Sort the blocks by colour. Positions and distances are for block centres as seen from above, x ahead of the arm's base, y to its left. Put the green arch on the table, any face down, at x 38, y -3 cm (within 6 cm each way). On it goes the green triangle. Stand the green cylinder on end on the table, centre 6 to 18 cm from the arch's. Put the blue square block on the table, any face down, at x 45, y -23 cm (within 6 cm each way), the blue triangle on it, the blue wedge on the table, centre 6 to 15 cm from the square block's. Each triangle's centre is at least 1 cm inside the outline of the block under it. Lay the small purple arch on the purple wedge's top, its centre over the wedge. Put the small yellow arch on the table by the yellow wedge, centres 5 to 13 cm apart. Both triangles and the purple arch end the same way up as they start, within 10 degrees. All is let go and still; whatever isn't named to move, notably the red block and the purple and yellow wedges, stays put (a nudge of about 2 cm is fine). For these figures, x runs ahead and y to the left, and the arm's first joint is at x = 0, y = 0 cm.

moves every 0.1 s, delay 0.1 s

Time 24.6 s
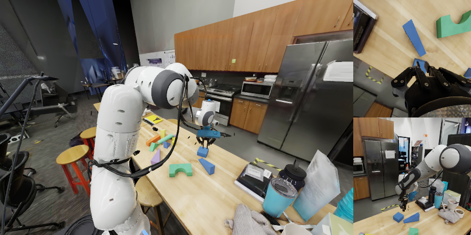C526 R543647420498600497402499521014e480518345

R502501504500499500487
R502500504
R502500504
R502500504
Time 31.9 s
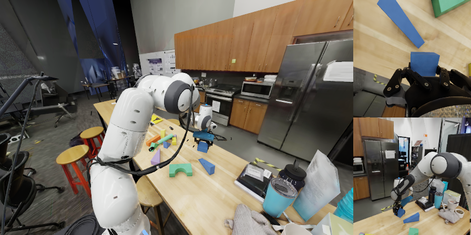C526 R544656429500600500408500538072e485524351

R502469452500485500490
R500470450500484500490
R498472449499484499490
R497474449499484499490
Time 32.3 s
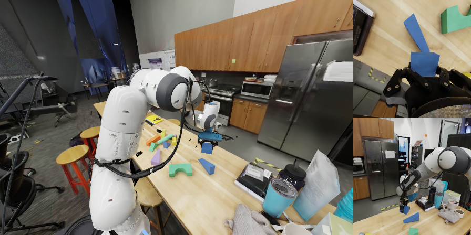C526 R548648415499600501402499521072e481518343

R497475449499484499490
R497475449500484499490
R498475449500484499490
R499477449500483499490
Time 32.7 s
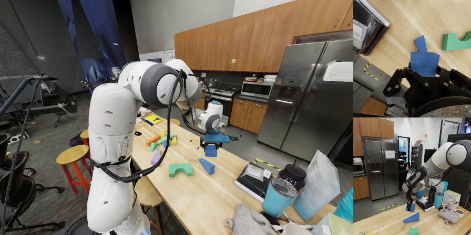C526 R549643403499600501400499507072e476513337

R499479448499483499490
R499481449499484499490
R499491449500484499490
R500500450500484499490
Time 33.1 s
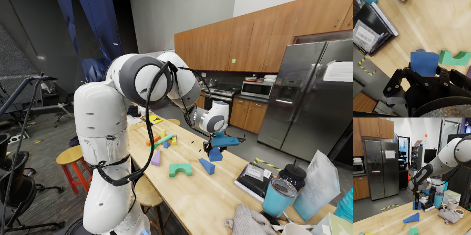C526 R551639389499600500401499489072e471509332

R501507452500484499490
R502521462500486498490
R503531472501489497490
R503539480501490497490
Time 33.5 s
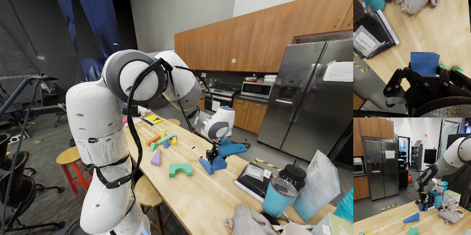C526 R551645375498600500404498474072e472509329

R503546488501493497490
R505549494501496497490
R506547497500498497490
R507533498500498497490
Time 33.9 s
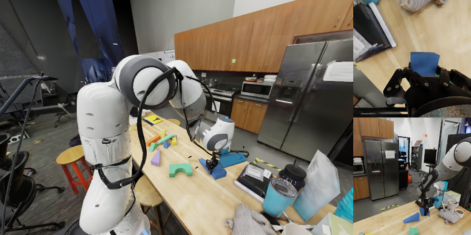C526 R550656373497600501405498470072e477512330

R508528499500499497490
R508523501500499496490
R509521501500499496490
R509520502500500496490
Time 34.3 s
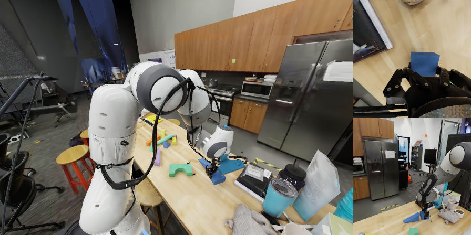C526 R550664372497600501405498469072e483515332

R508514502499500497490
R509512503499501497490
R510510504499501496490
R510510504500501496490
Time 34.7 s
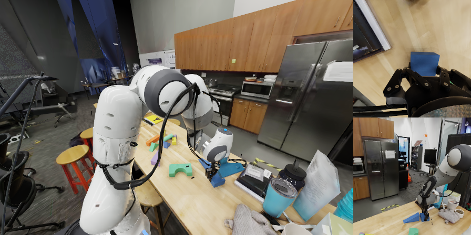C526 R550668372497600501405497468072e486517333

R509511504500501496490
R509512503500501496490
R509510503499501496490
R509507503499501496490
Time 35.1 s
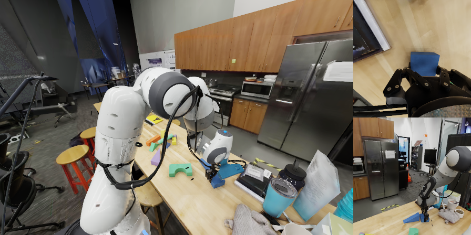C526 R550671372497600501405497468072e488518333

R509505503499501496490
R509502503500501496490
R508502503500501497490
R508501503500501497517
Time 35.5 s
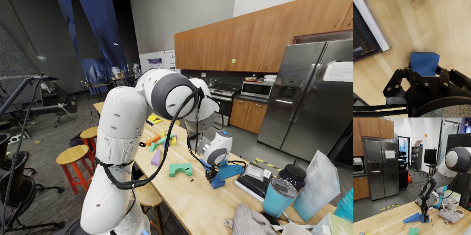C526 R550672372497600501405498468072e489519334

R508501502500501497517
R507501502499501497517
R504501501499501498511
R501501501
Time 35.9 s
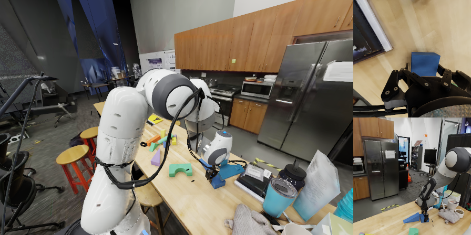C526 R552672373500600500405500469089e489519334

hold
hold
hold
hold
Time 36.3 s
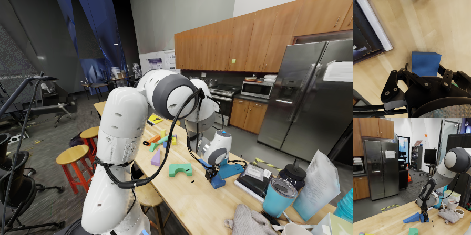C526 R552672373500600500405500469089e488518334

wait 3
R497482499
R495464497
R494441498501496501500
R490423497501492502500
R482414503501485504474
R475412507501479505474
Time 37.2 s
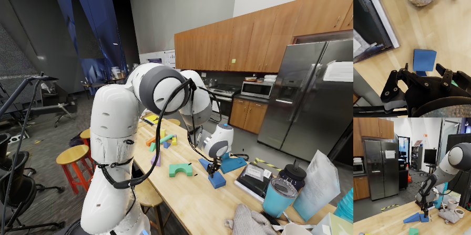C526 R554656375501600501407502464087e479513331

R463425522501475506477
R455439536502473507486
R454462541502475507495
R456479542502478507500
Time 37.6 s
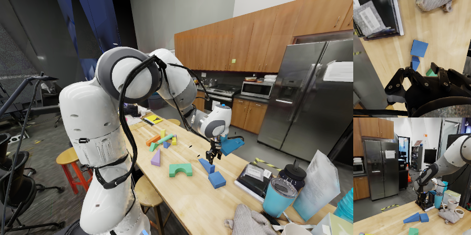C526 R546636384498600501418499443063e465507329

R460491540502480507500
R469496529502485507500
R471499529502486507500
R471501531502485507500
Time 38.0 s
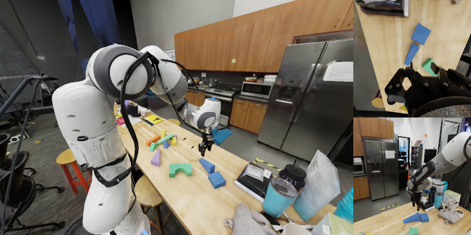C526 R537634394496600501428498431063e462506331

R468503537502483507500
R472503532502486507500
R471504533501485507500
R470504534501484507500
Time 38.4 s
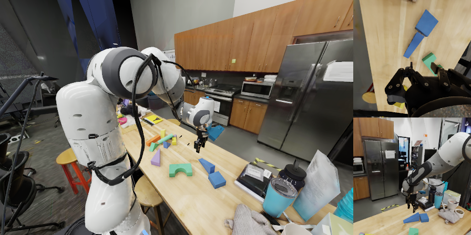C526 R530635404494600501438497422063e463507333

R468504538501483507500
R473503532501486507500
R473503532501485507500
R473503533501484507500
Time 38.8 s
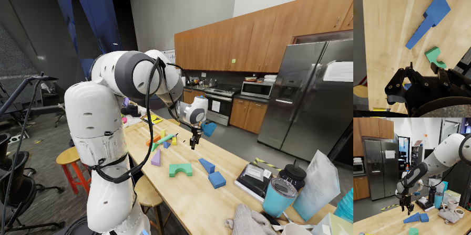C526 R522637415490600502450497413063e465508336

R470504537501483507500
R474503530500485506500
R474504531500485506500
R474504532500483506500
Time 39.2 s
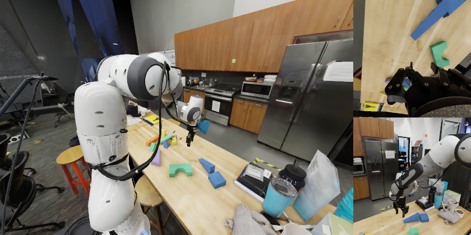C526 R515638424488599502461497408063e467510340

R472504536500482506500
R476503529499485506500
R475503531499484506500
R474504532500483506500
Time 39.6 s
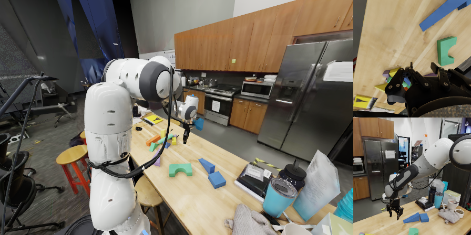C526 R508640433485599500473496404063e470513344

R472504537500482506500
R476503530500485505500
R475503531499484505500
R474503532499483506500
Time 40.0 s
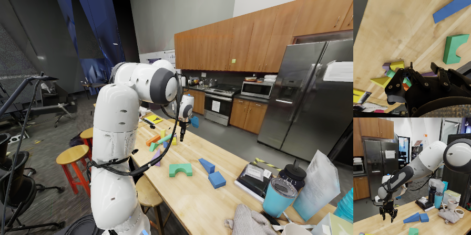C526 R501641443484599499487497401063e473516349

R472503536500482506500
R477502530500485506500
R476503531500484506500
R475503533499483506500
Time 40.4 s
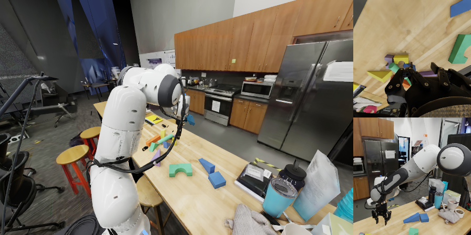C526 R494643453481598498500498400063e476521355

R472503537499481506500
R476502531499484505500
R475503533500484505500
R475504534500483506500
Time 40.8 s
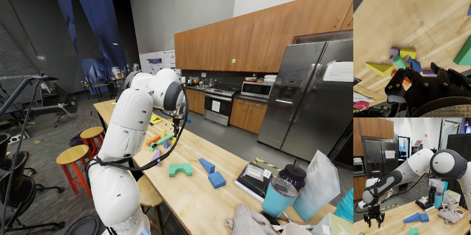C526 R487645464480598495516498401063e478527362

R474504535500483506500
R477503530499485506500
R479504526499486505500
R482504522499487505500
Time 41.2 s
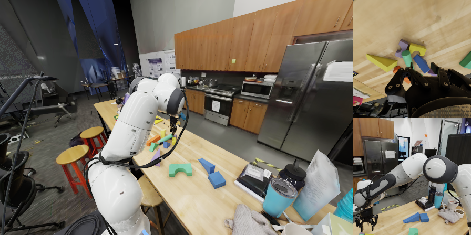C526 R481647471479598493527499404063e478533368

R484504518499489505500
R486503515499490505500
R488502512499491505500
R490500510499492504500
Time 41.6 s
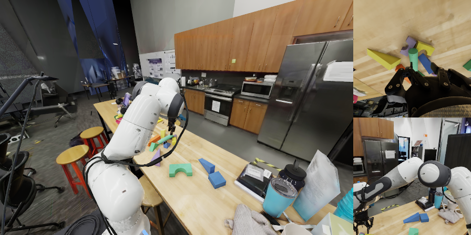C526 R477650476478597492534500406063e479538372

R491499508499492504500
R491498507499492504500
R490498507499492504500
R490497506499493504500
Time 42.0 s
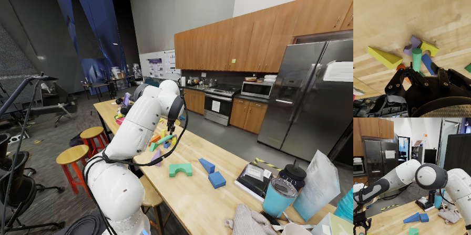C526 R476651479478597491537500407063e478541375

R492496504499494504500
R494495502499495504500
R495494500499496503500
R496494499499496503500
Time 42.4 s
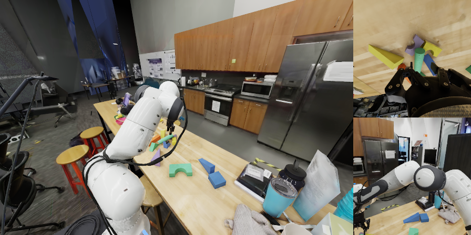C526 R475652480478597491539500408063e478542376

R495494498499496503500
R496495499499497503500
R497496499500498503500
R499498499
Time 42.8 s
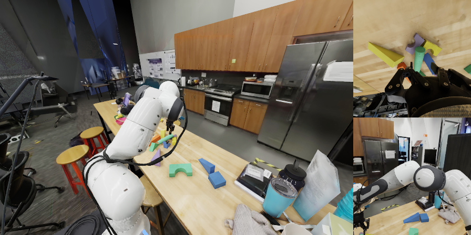C526 R474650480477597489542500409063e478542376

hold
hold
hold
R497500500
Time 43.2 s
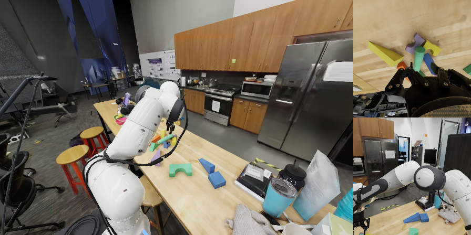C526 R474650480476596489542501409063e479543376

R497499500
hold
hold
hold
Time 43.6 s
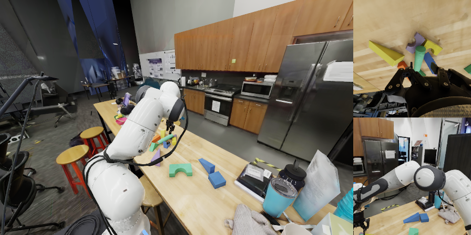C526 R474650480475596489542501409063e479543376

hold
R501508501497500505500
R501516502494500511500
R499525503494500513500
R497531505495501512500
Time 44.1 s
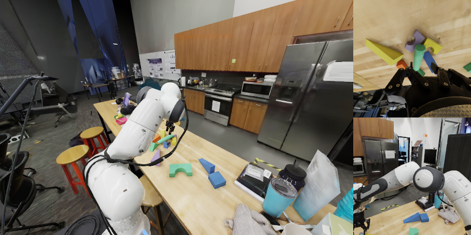C526 R473652479468594485542500409063e480546377

R496531505497501510500
R494525504498500506500
R494518503499500503500
R494512503
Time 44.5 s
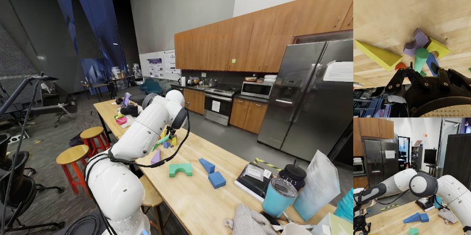C526 R472661478460590482542501409063e483554380

R495509503
R496508503
R496510503
R496511503
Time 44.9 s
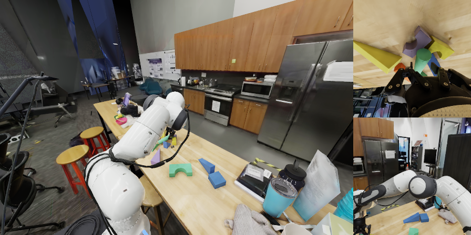C526 R470663478459590482542500409063e483556381

R497510503
R498508502
R499506503
R500505504
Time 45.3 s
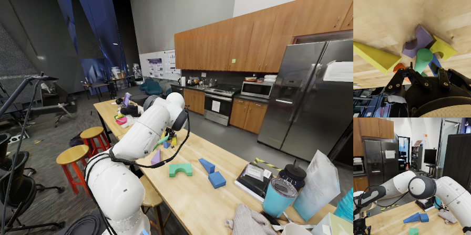C526 R469664477459589481542500409063e483556381

R500505504
R500505504
R500504503
R500504501
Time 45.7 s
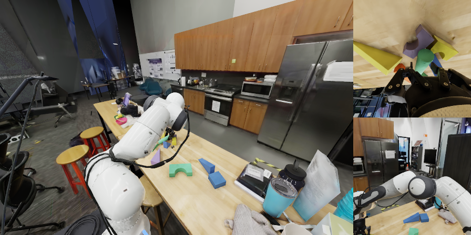C526 R469665478459590482542501409063e483557381

R501503500
R502502499
R503501499
R503500499
